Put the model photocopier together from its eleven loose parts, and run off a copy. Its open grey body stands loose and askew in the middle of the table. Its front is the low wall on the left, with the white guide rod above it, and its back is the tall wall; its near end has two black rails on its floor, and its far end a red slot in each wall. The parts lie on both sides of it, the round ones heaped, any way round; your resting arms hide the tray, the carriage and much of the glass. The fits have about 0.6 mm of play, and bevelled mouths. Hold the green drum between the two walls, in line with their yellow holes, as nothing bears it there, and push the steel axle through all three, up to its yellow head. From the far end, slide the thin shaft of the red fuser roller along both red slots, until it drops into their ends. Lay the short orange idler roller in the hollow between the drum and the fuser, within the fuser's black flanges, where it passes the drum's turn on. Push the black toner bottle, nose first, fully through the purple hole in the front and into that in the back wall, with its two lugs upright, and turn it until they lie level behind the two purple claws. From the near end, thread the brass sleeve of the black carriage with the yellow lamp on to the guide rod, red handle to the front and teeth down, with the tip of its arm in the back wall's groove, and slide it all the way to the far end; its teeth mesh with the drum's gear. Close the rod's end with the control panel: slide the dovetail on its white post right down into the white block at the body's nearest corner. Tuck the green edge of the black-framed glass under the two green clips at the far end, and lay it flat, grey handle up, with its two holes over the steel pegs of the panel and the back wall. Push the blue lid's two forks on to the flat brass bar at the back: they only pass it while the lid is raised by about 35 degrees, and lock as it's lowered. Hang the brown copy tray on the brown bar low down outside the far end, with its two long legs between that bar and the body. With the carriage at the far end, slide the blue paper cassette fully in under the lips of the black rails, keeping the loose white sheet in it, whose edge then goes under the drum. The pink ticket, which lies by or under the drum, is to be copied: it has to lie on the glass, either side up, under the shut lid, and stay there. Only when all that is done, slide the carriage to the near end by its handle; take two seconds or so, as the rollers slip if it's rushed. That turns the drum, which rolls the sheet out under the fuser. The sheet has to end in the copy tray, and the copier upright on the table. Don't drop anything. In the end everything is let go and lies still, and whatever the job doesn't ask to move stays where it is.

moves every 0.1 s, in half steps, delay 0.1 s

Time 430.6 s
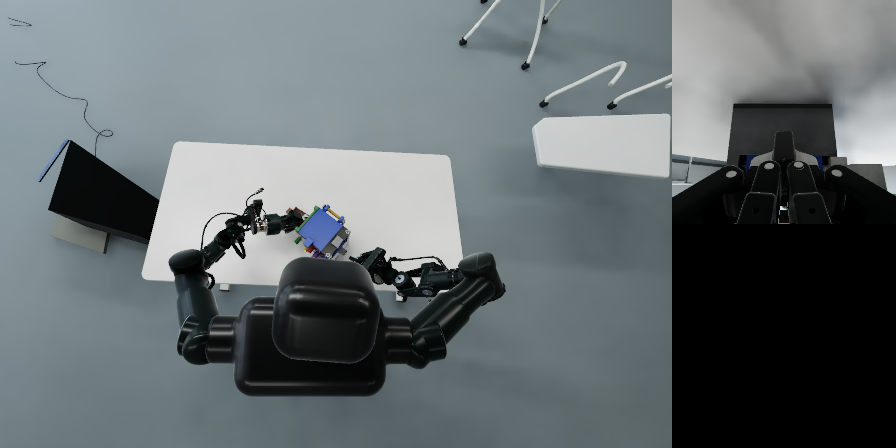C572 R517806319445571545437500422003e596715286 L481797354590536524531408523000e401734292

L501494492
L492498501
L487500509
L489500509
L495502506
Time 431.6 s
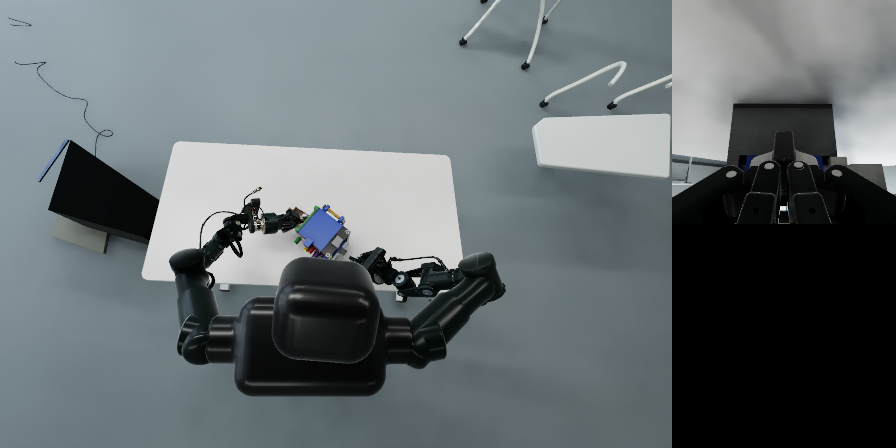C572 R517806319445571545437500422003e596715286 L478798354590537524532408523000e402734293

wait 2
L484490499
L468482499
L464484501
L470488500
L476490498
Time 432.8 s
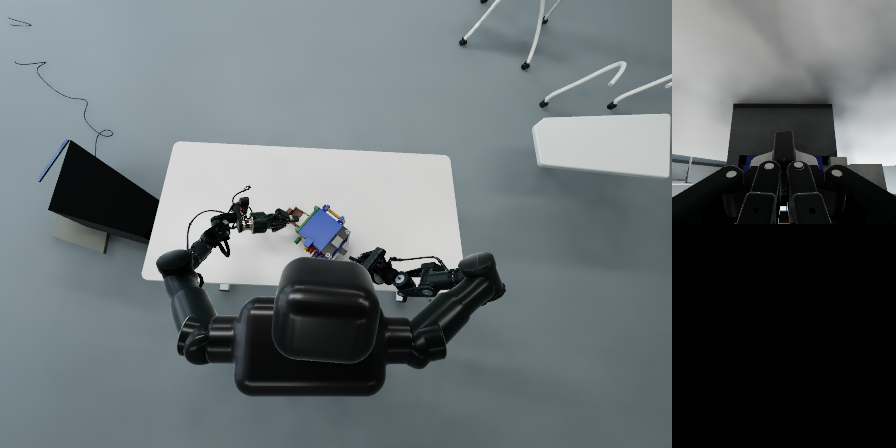C572 R517806319445571545437500422003e596715286 L469793354590537523532408523000e395731291

L484496497
L490498499
L496500500
hold
hold
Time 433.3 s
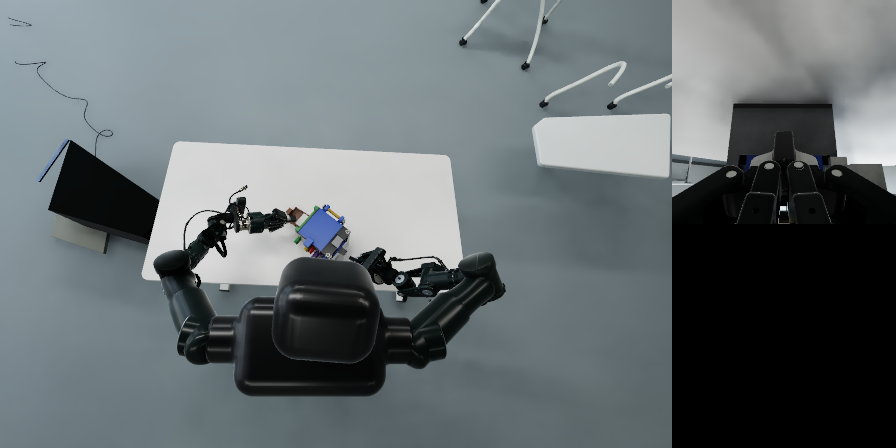C572 R517806319445571545437500422003e596715286 L467793353590537523532408523000e393729290

L487478483514504505528
L473456466529508508528
L465448461533508509521
L466454459533508511505
L477462460533508509500
L483470461533508509500
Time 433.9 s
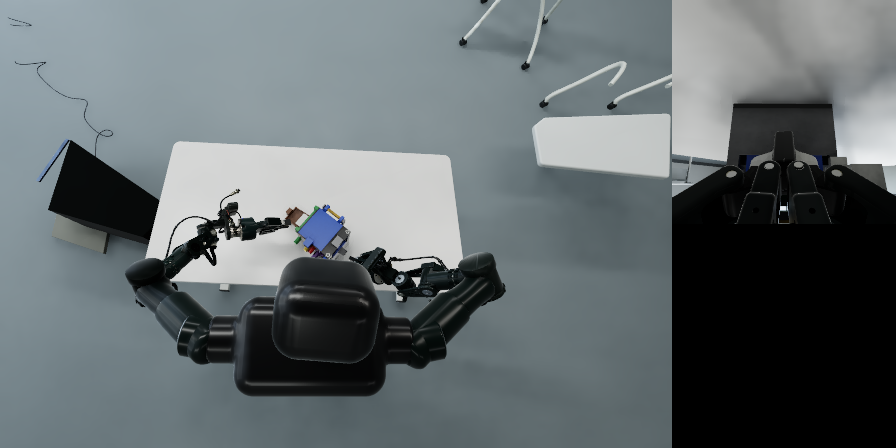C572 R517806319445571545437500422003e596715286 L462783345589538526540409496028e381721282

L493480460533508509500e470488456
L499484460533508509500e476494458
L503490462533506507500
L505492463533508507500
L509494465531510508500
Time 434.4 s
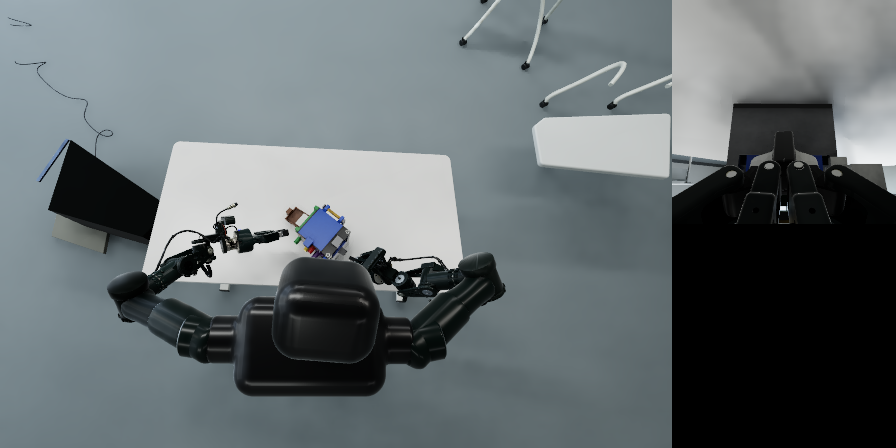C572 R517806319445571545437500422003e596715286 L462778335588536531546419464028e375718273

L513498465531508508500
L515500467533508507500
L515504467531510509500
L515508469531510509500
L516508471533508507500
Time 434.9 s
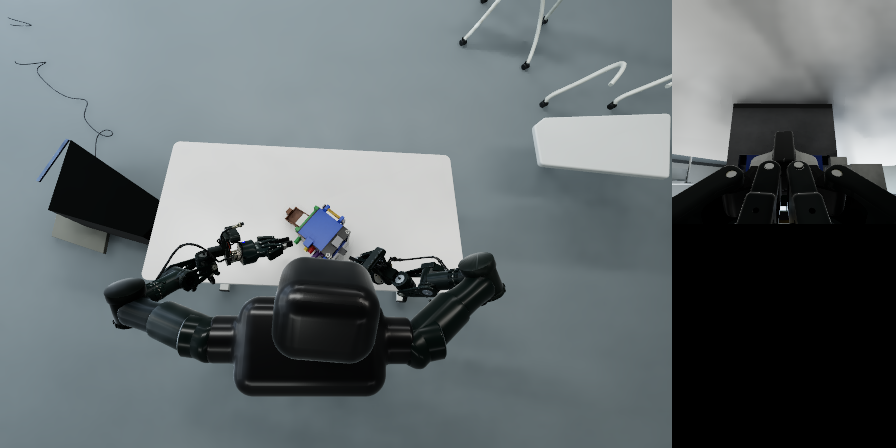C572 R517806319445571545437500422003e596715286 L465778327588534533547436440028e373718270

L516512473533508507500
L518516472531510508500
L518518476531510508500
L514520479531510508500
L517524483531510506500
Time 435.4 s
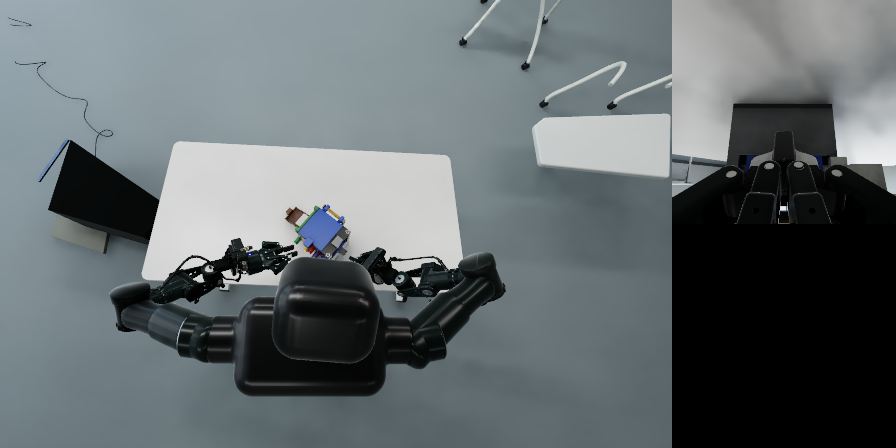C572 R517806319445571545437500422003e596715286 L469781320589530535544465417028e375722268

L519528486533510505500
L521528490531510506500
L519524492525508506500
L516518495518504505500
L514514499512502501500e513524489
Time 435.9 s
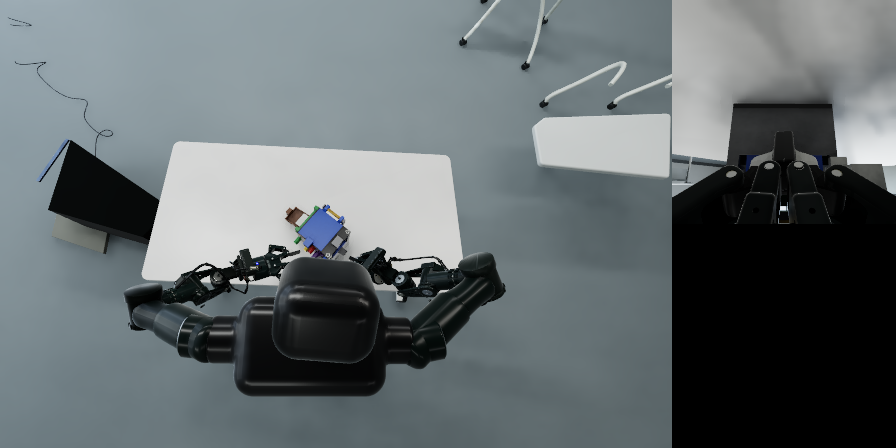C572 R517806319445571545437500422003e596715286 L474788317590526534537491408028e379729268

L510512503506502502500e513524489
L508512505504502502500
L508512503506502500500
L510510503506502500500
L508510503504500502500
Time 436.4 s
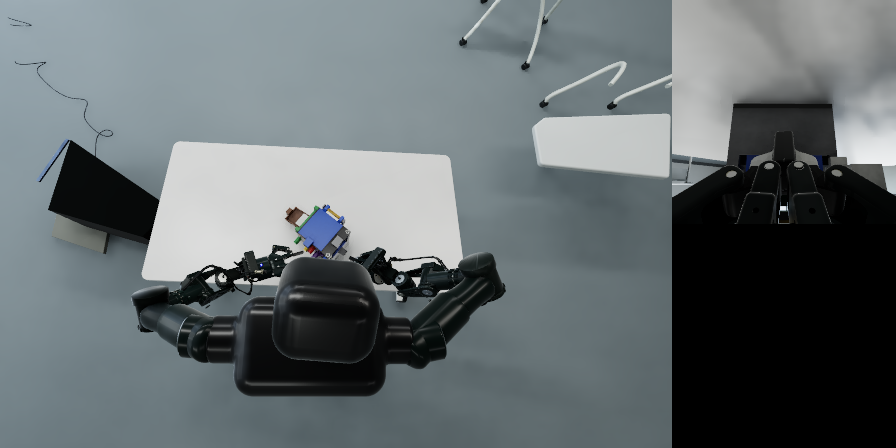C572 R517806319445571545437500422003e596715286 L476791317591525534535498406028e381733268

L504504504
hold
hold
hold
L507500507
L515500515
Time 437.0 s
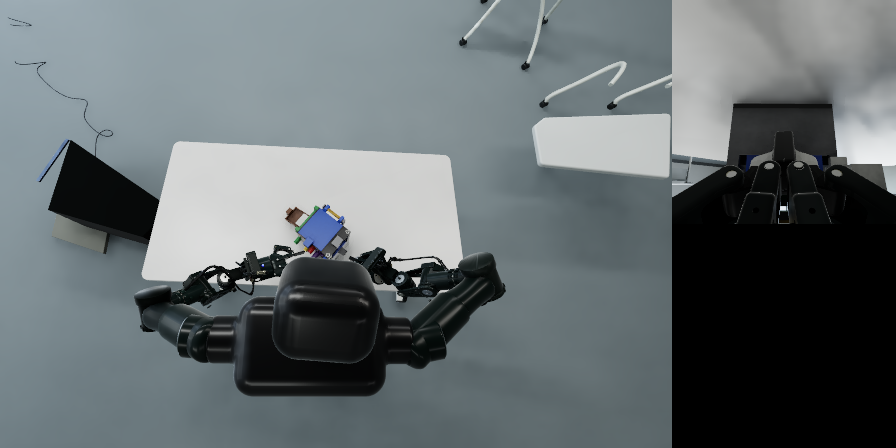C572 R517806319445571545437500422003e596715286 L477792318591525534535500406028e382735268

L518498519
L518498521
L516498521
L513496517
L509498513
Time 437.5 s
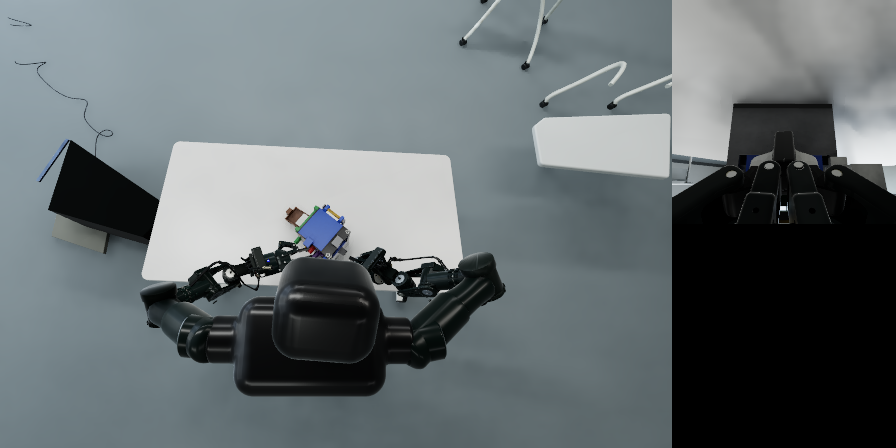C572 R517806319445571545437500422003e596715286 L481792322591525534535500406028e385736271

L508498505
L510498501
L510498497
L510498495
L509498493
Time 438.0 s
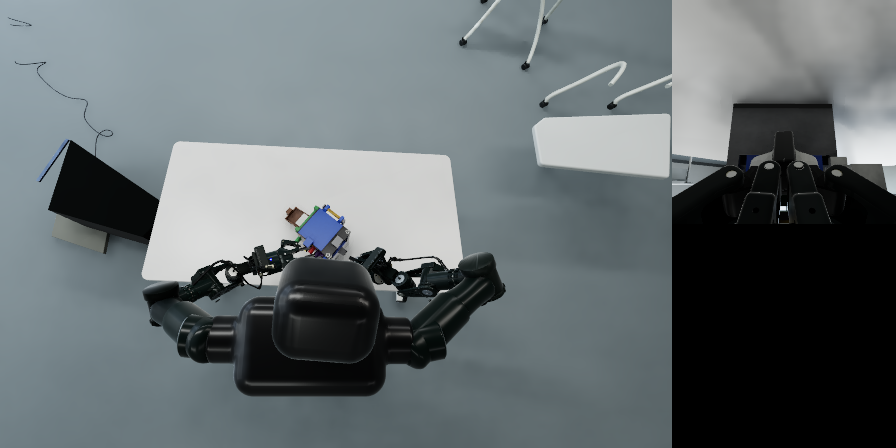C572 R517806319445571545437500422003e596715286 L483792323590525534536500407028e386737271

L509500491
L505500494
L504500496
hold
hold
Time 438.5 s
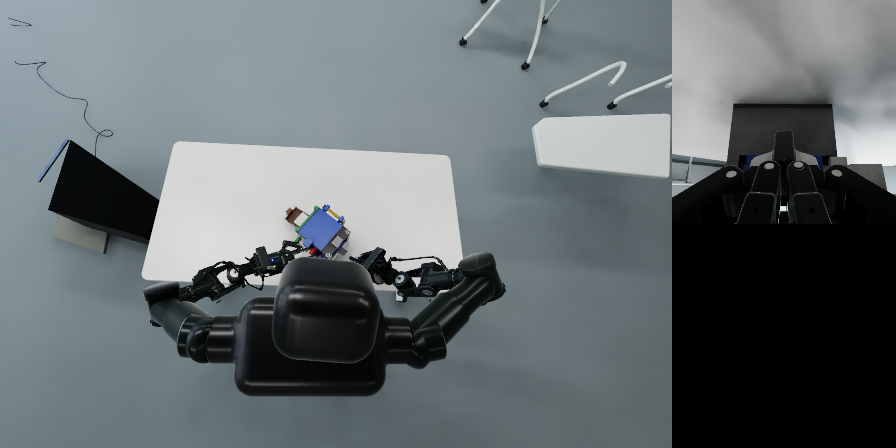C572 R517806319445571545437500422003e596715286 L485792322591525534536500407028e386737271

hold
hold
hold
hold
hold
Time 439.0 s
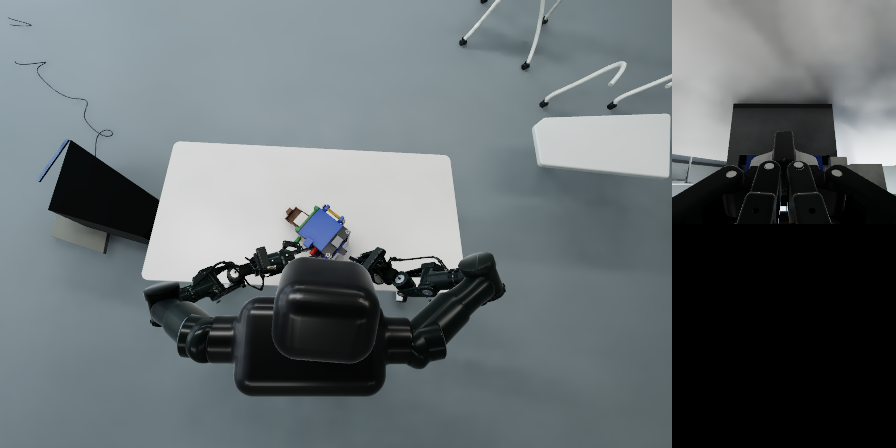C572 R517806319445571545437500422003e596715286 L485792322591525534535500406028e386737271

L504500496
L507500493
L509500491
L509500491
L509500491
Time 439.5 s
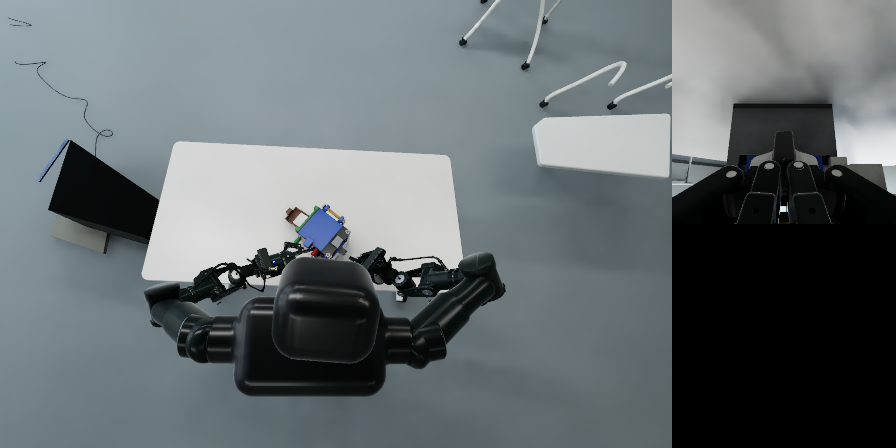C572 R517806319445571545437500422003e596715286 L486792320591525534536500407028e387738271

L509500493
L506500496
L502500496e501496510
L502500496e501496510
hold
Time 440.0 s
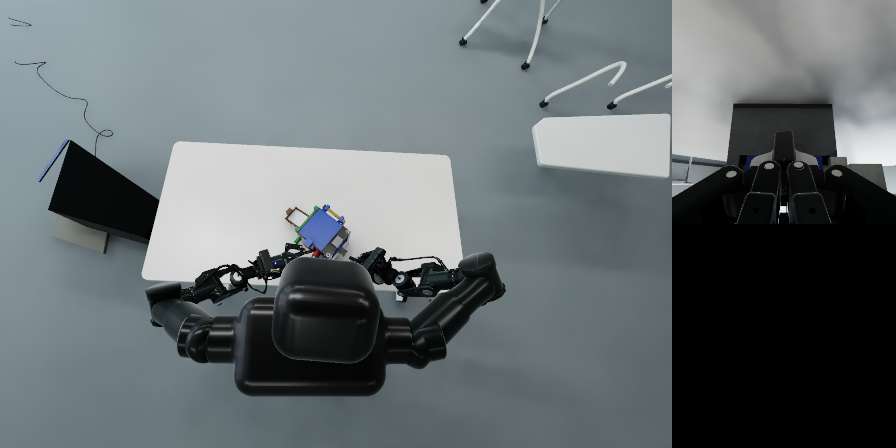C572 R517806319445571545437500422003e596715286 L487792320590525535536500407029e387738271

hold
hold
L493498493
L483500489
L474500480
L470500474
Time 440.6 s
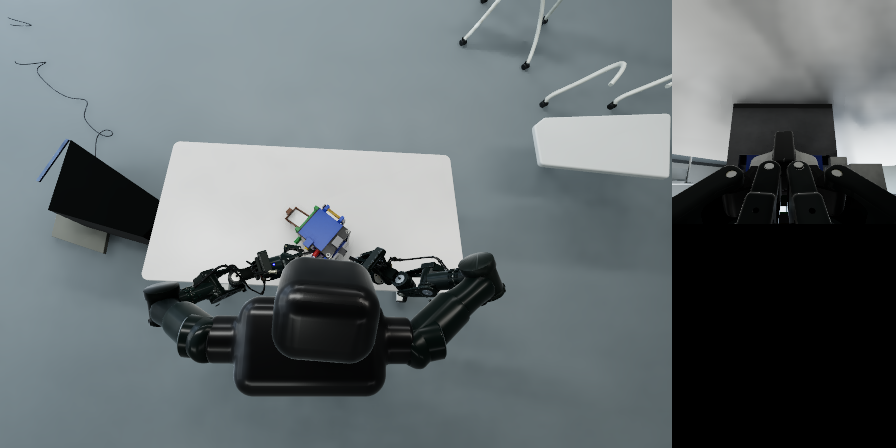C572 R517806319445571545437500422003e596715286 L485792318591525534535500406029e385737271

L464494477
L464488483
L469488491
L465482489
L457474487
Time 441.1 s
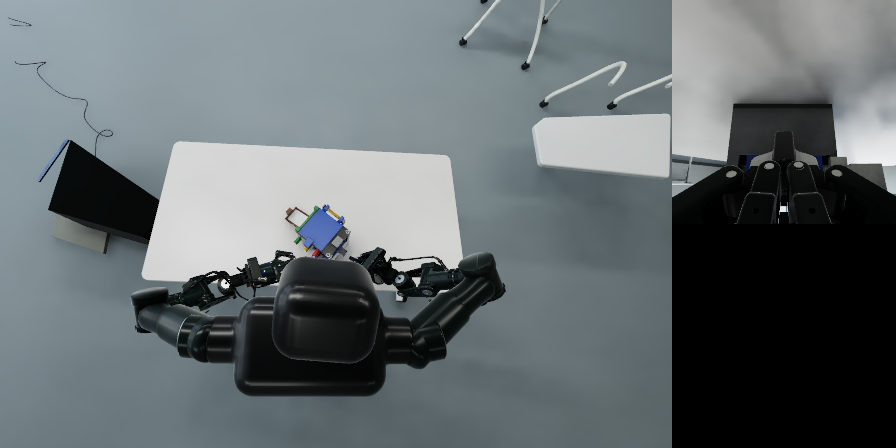C572 R517806319445571545437500422003e596715286 L478789312591525533534500406029e380732267

L467482495
L484494503
L495498508
L497498508
L497498508
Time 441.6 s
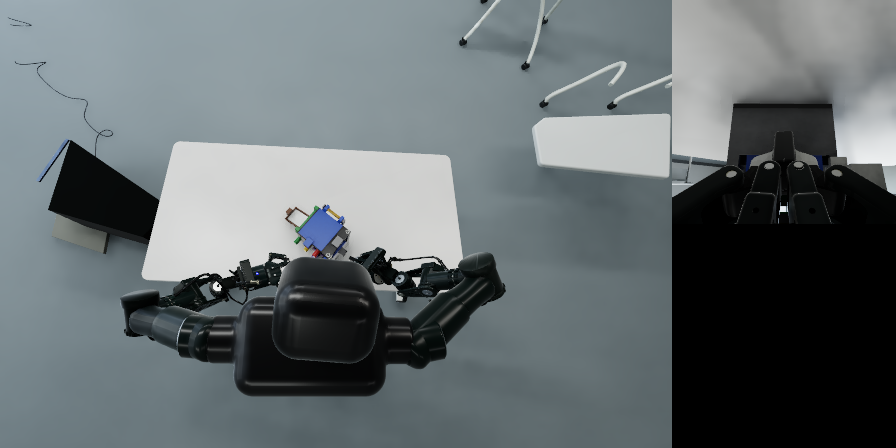C572 R517806319445571545437500422003e596715286 L474787309591525533534499406029e377728265

L497498506
L498500504
hold
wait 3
R507480493 L483486509
R517462485 L465474519
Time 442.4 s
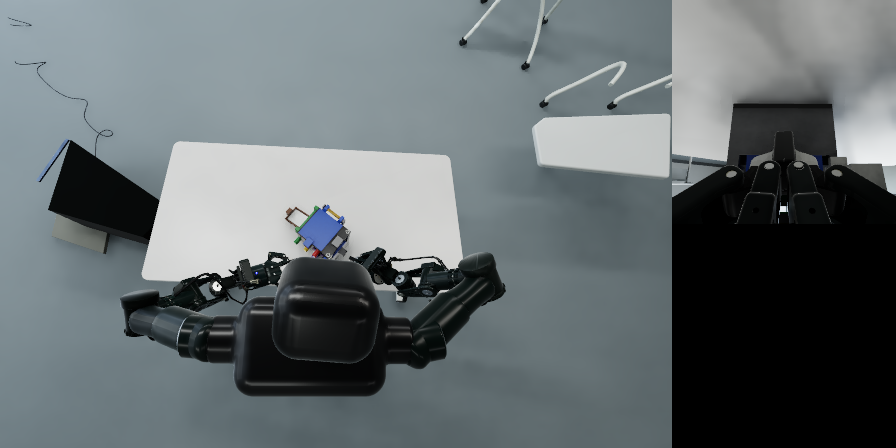C572 R517806318445571545437500422003e597714285 L473786311591525534535499406029e376727264

R525454484500500500540 L456466522502502500540
R525456486500502500540 L457464518502502500540
R519466490500502500540 L475478510502500502540e489482485
R512478495500500500540 L490494503500500502527e497500484
R508484495502500500540 L500502494498500500515
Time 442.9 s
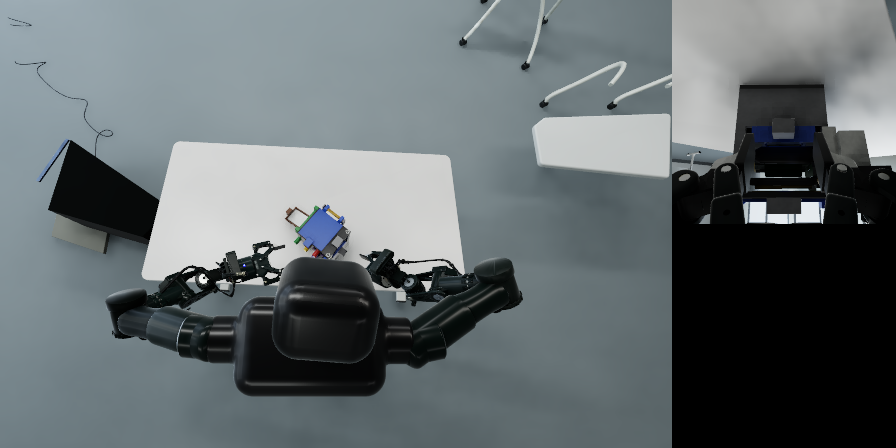C572 R522796315445571545436499423054e602706280 L465779315591524534535500406078e373721264

R508486495502500500526 L500502496498500500505
R508488495500500500510
R506486498
R506488496
R504494498
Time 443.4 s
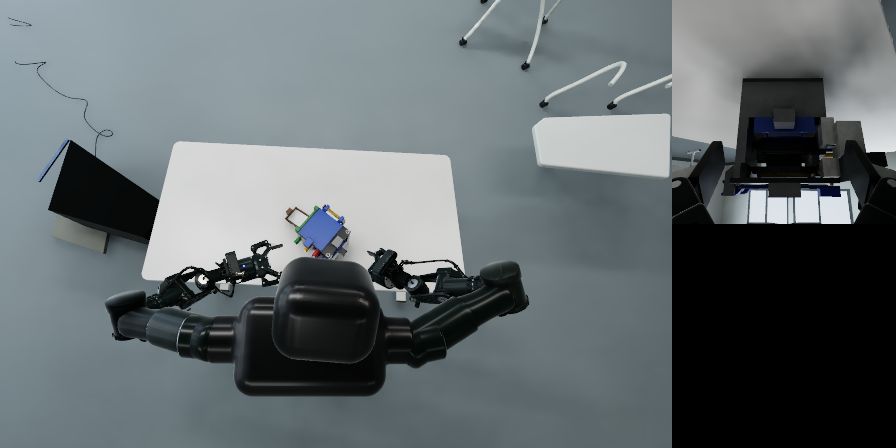C572 R523793314445570545436500423087e604703278 L465779315591524534535500406088e373721263

Le501506492
Le501506492
hold
hold
hold
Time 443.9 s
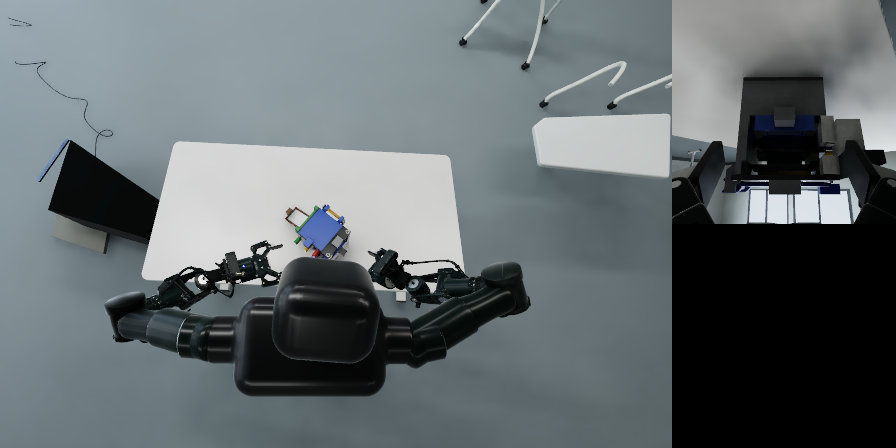C572 R524792313445570545436500423087e604703277 L465779314591525534535499406088e373722262

hold
hold
hold
hold
hold
hold
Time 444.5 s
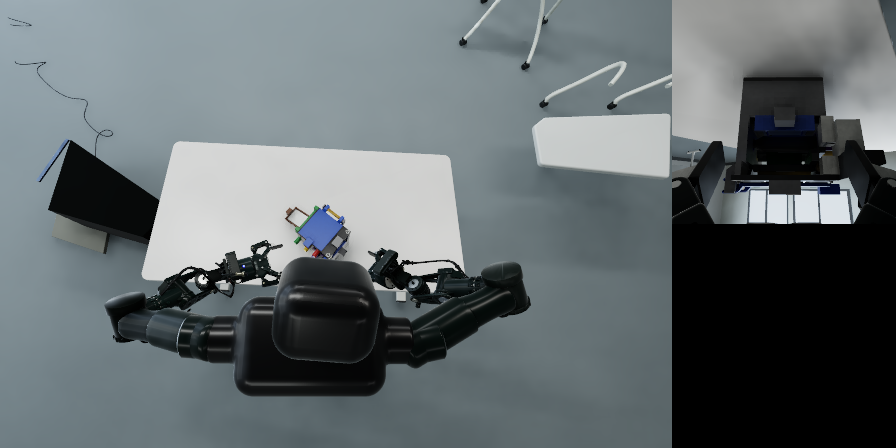C572 R524792313445570545437500423087e604703277 L465779314591525534535500406088e373722262

hold
hold
hold
hold
hold
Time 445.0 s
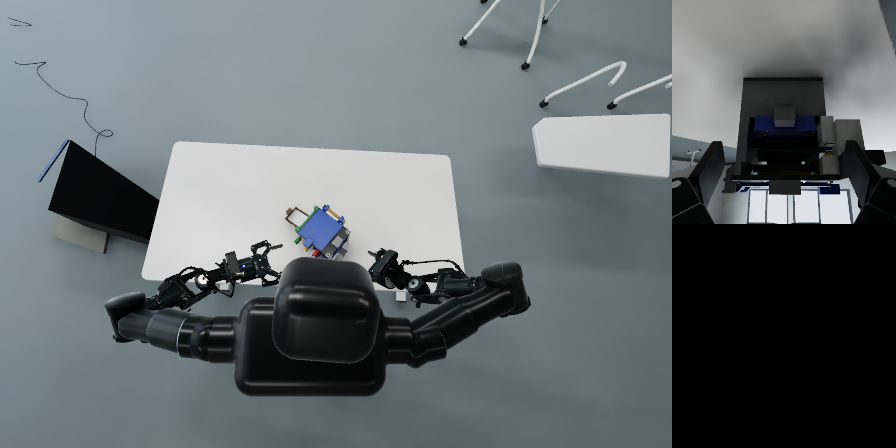C572 R524792313445570545437500423087e604703277 L465779314591525534535499406088e373722262

hold
hold
hold
hold
hold
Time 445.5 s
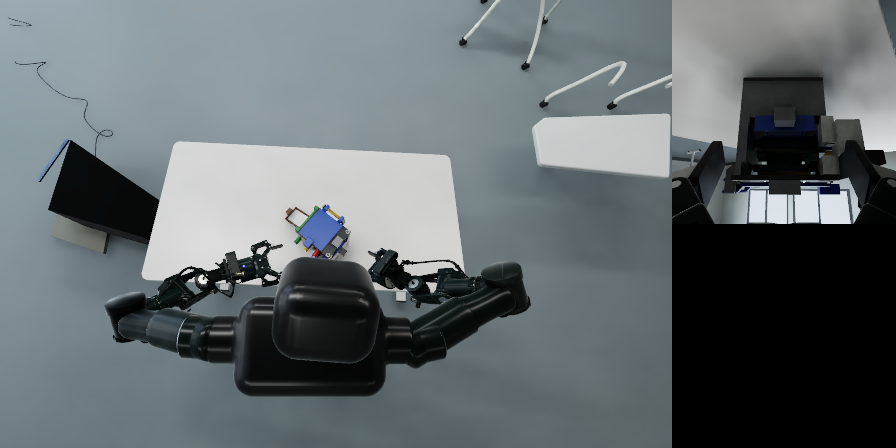C572 R524792313445570545437500423087e604703277 L465779314591525534535499406088e373722262

done
